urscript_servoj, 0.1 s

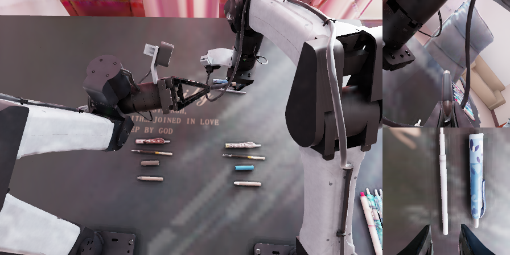R joints 17 135 116 -71 0 -65, 436 -101 43, 0 -1 -100, 99 -14 0, 25. L joints -14 100 34 65 63 -47, 322 -5 177, 23 -97 -1, -64 -16 75, 9. Camera 59 -11 557, 41 6 -91, 7 -100 -3
servoj([0.2931, 2.3529, 2.0185, -1.2410, 0.0046, -1.1371]) # right
rq_move(189) # right
servoj([-0.2505, 1.7526, 0.5887, 1.1276, 1.0944, -0.8201]) # left
rq_move(232) # left

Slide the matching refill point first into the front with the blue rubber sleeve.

servoj([0.2934, 2.3723, 1.9731, -1.1826, 0.0044, -1.1352]) # right
rq_move(186) # right
rq_move(255) # left
